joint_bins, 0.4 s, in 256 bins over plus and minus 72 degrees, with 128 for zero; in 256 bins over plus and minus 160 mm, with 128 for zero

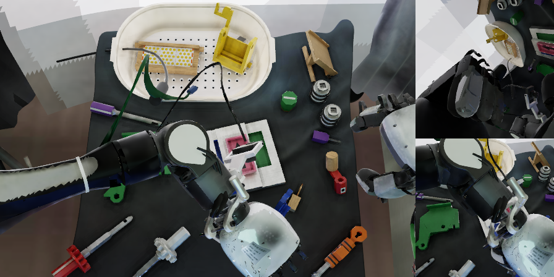R joints -36 -24 34 22 34 -72, 403 -178 188, 16 56 -81, -92 -22 -33, 53, tips 12 112 82, 15 33 88, 20 76 14, 36 76 4, 53 77 -6. L joints 14 -82 64 121 -66 -16, 261 -20 83, -42 27 -87, -56 -83 1, 7, tips 43 -86 58, 37 -52 61, 22 -65 6, 36 -66 -10, 51 -64 -22. Camera 148 15 843, 36 5 -93, 8 -100 -2

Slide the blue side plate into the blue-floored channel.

128 128 128 128 128 128 135 128 128 128 128 128 128 128 128 128 128 128 128 128 128 128 128 128 128 128 128 128 0 128 128 128 128 128 128 128 128 128 128 128 128 128 128 128
